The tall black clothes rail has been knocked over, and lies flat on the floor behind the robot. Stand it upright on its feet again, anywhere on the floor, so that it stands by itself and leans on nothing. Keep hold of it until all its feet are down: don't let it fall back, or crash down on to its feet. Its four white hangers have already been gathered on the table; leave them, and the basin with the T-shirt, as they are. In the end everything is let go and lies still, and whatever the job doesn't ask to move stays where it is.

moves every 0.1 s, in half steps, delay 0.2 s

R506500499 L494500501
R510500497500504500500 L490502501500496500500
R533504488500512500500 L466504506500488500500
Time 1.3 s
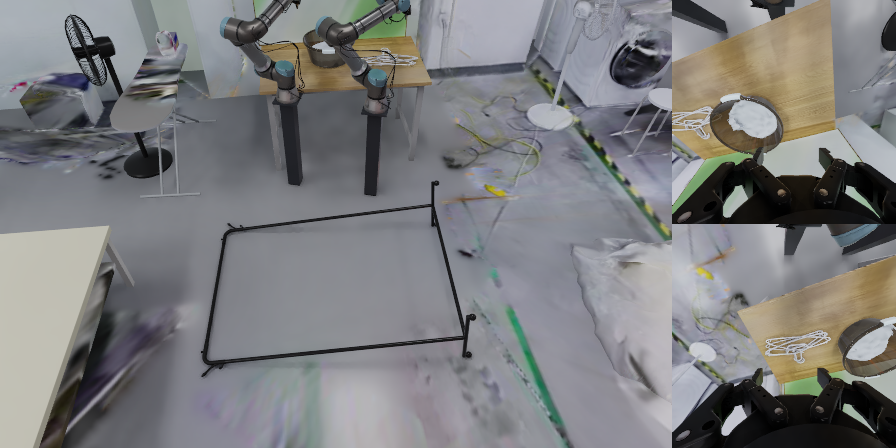C546 R594796972510588547402499521088 L424793999511587548402501521087

R556506482500518500500 L445506508500482500500
R601510463500532500500 L398510509500466500500
R637516445500544500500 L360516509502456500500
R679520410500562498500 L307520499502438500500
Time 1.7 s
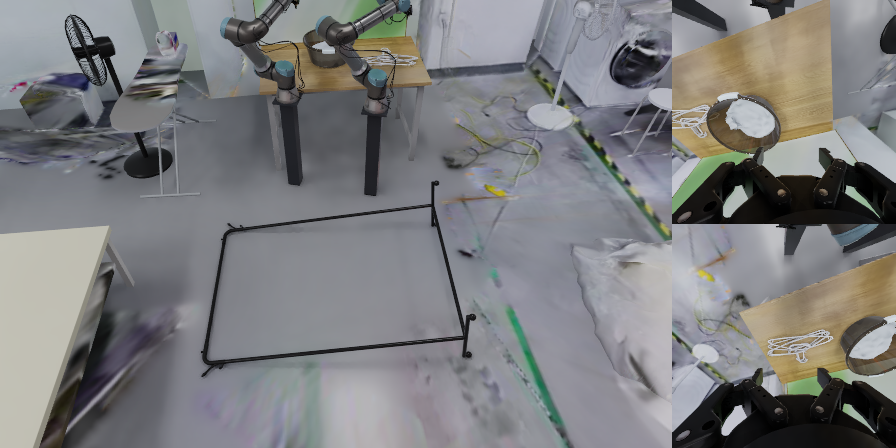C546 R596796971511587547403499523088 L422793999510587548402501519087

R710524380500574498500 L267526487502426502500
R728528338500586498500 L232528459502414502500
R738530307500594498500 L209532435502406502500
R729532272500598498500 L201534400502402502500
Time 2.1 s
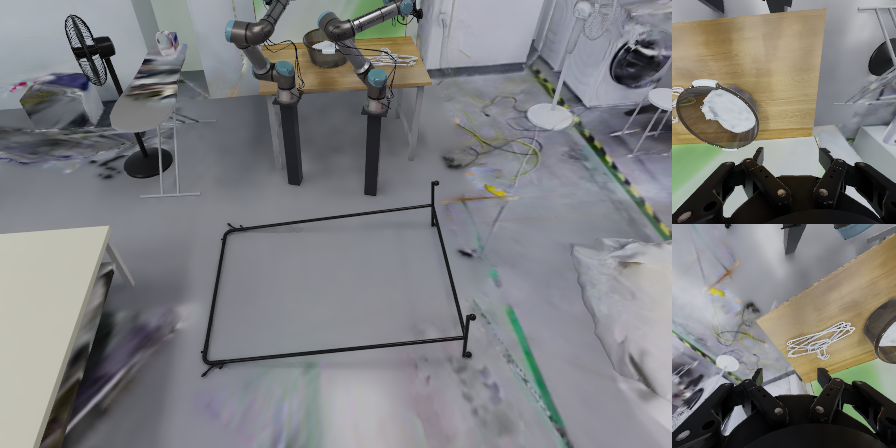C546 R617798962522587543411500546088 L400795999498587550400500494087

R716532247500600498500 L200534372502400502500
R689532220500602498500 L211534336502398502500
R664532200500602498500 L222534309502398502500
R630532184500602498500 L242534279502398502500
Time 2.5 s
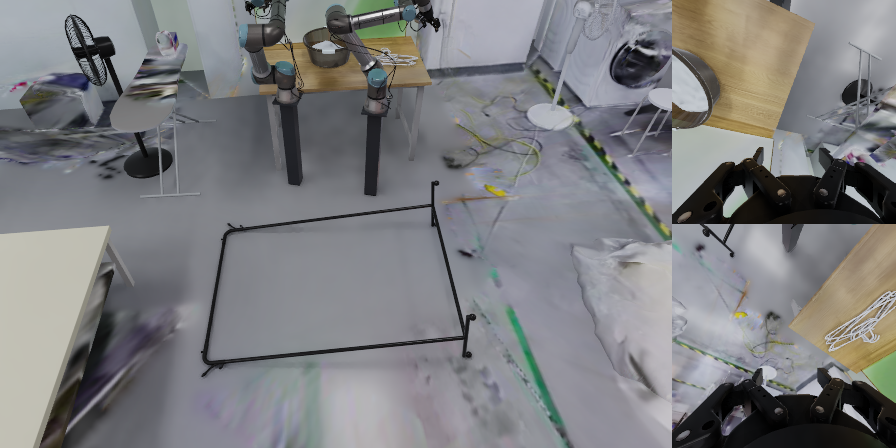C546 R645802937538587531436500577088 L365799999478586545410500456087

R603532171500602498500 L260536255502398502500
R568532161500602498500 L287536227500398502500
R536534152500604496500 L311536207500398504500
R498534150500604496500 L345536185500398504500
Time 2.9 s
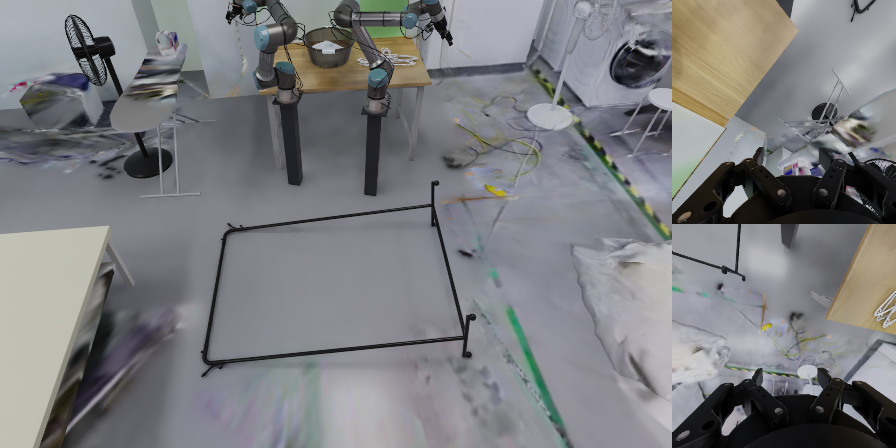C546 R662805905547587515469501595088 L336803981462586535433500426087

R468534149500604496500 L371536170500398504500
R428532154500602496500 L408536154500398504500
R398532159498602496500 L437536145500398504500
R359532171498602496500 L479536138500398502500
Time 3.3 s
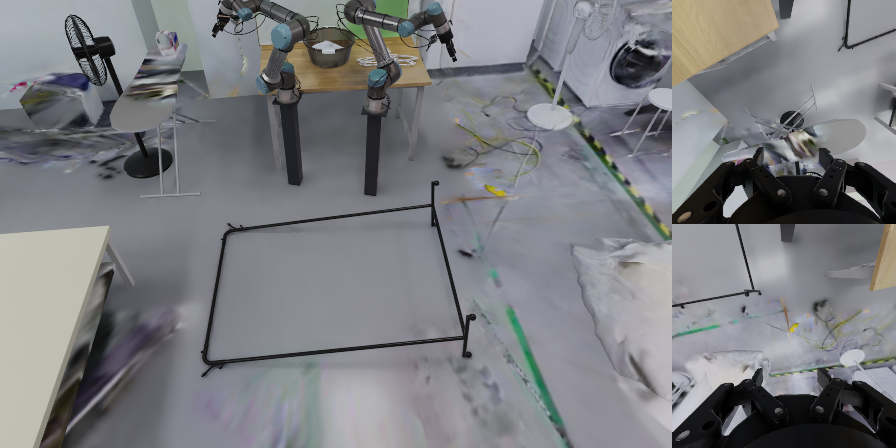C546 R666809858550586490517501599088 L311808940449585513475500403087

R333532182498602498500 L510536135500398502500
R297532204498604498500 L551534138498398502500
R272532221498604496500 L584534141498398504500
R241532247498604496500 L623534151498398504500
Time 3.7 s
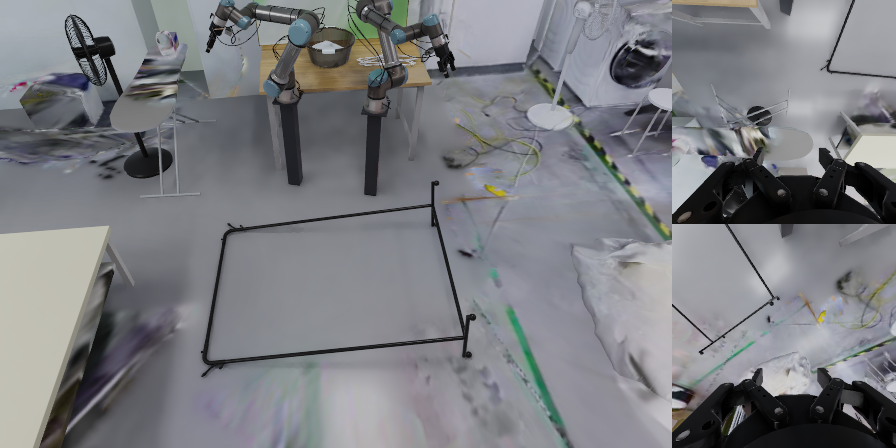C546 R654813823544585472552501585088 L305811903447584493512500401087

R219532269496602496500 L656536161498398504500
R196532300496602496500 L692536179498398502500
R181532328496602498500 L720536196498398502500
R179530364496598498500 L740534230498402502500
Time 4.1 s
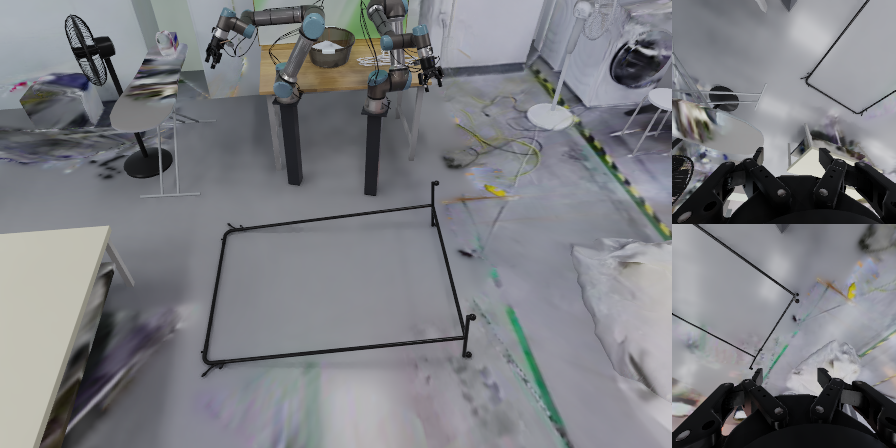C546 R623817786527584453586501551088 L318816855455583469556500417087

R181528394496594498500 L752532261498406502500
R211526429496584498500 L740528307496416502500
R237522454496574498500 L726524343496426502500
R288518475496558498500 L686520383498442500500
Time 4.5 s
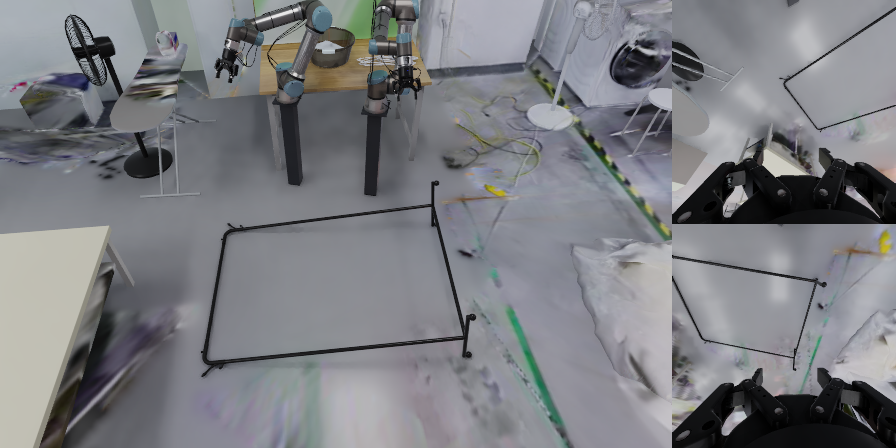C546 R585820767506583445599501512088 L345820820470583452585500447087

R332514488498546498500 L654516415498454500500
R381510497498532500500 L609512444500468500500
R419508499500522500500 L574508464500478500500
R452506501500514500500 L546506479500486500500
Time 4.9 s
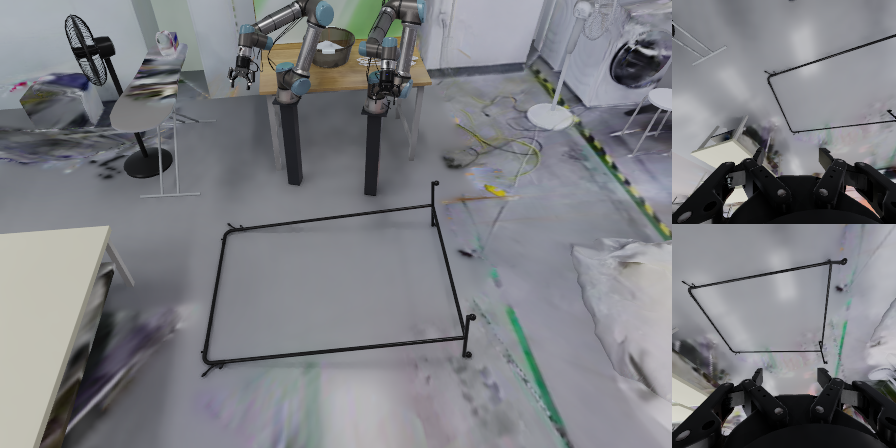C546 R560822763493582443599500488088 L367822805483582446595500469087

R474504501500508500500 L525504489500492500500
R486502502 L513502495
R492502501 L508502497
R496502500 L504500498
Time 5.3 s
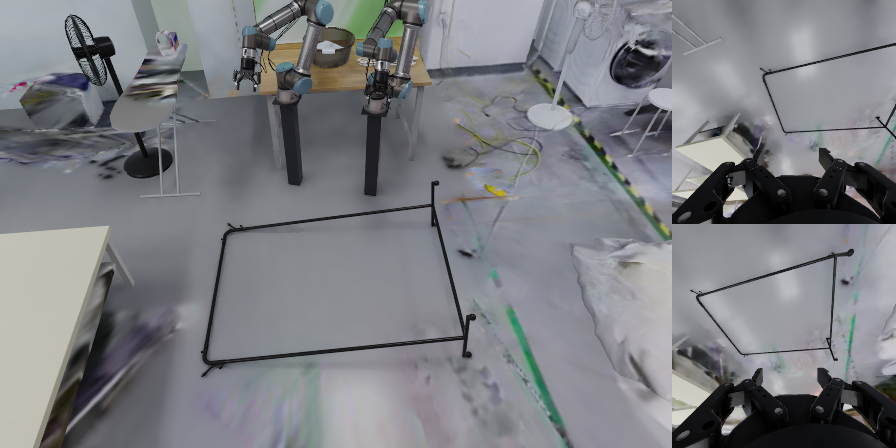C546 R550823763488582444598500479088 L375823801488582444598500478087

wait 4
L496518498502498500500
L494538497504494500500
L487586491510486499500
L481626488514480498500
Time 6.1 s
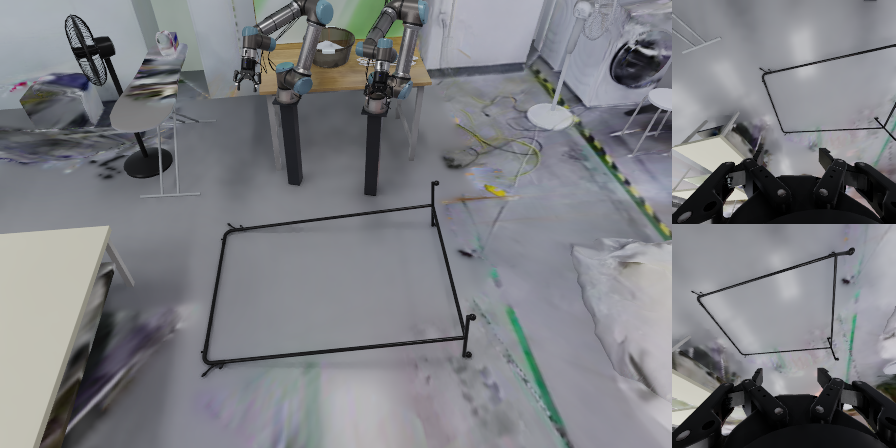C546 R550823763488582444598500478088 L376824801488582444598500479087

L474674487520472498500
L472710485524466497500
L470738487524460497500
L470756487526456497500
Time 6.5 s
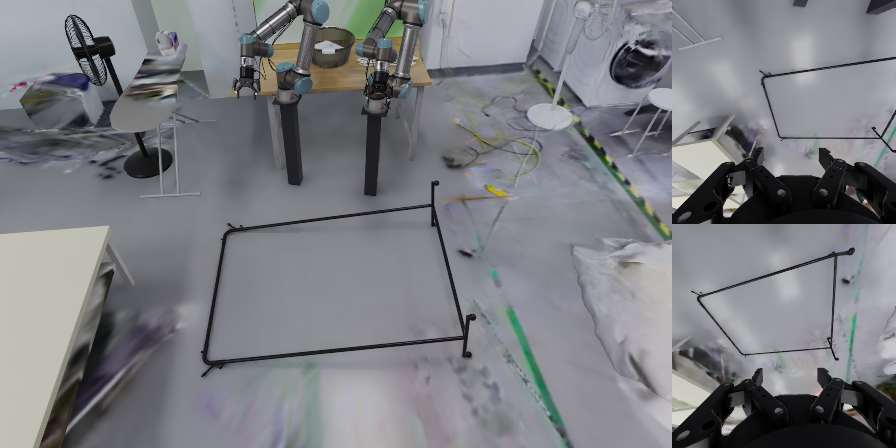C546 R550823763488582444598500478088 L374837799493585448599500487087

L469764489524452497500
L469770489522452498500
L467772490518450500500
L467774490516450500500
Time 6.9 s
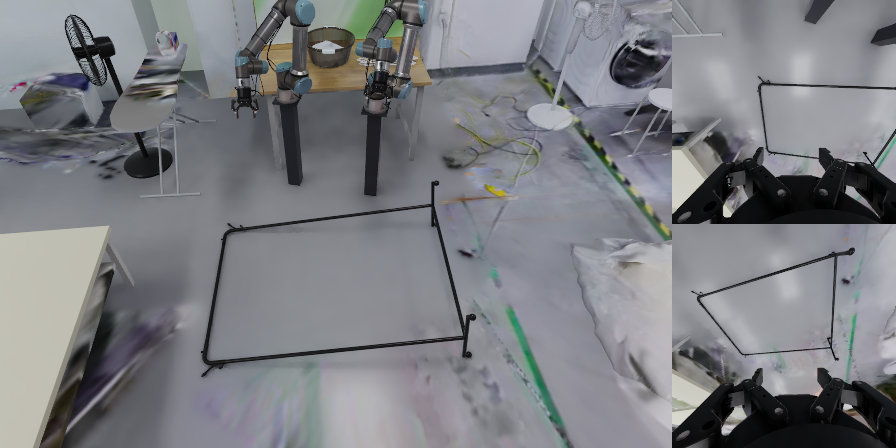C546 R550823763488582444598500478088 L371863797501590456600500502087

L465776490512450503500
L465776490509450505500
L463778490505450508500
L463778490501448508500
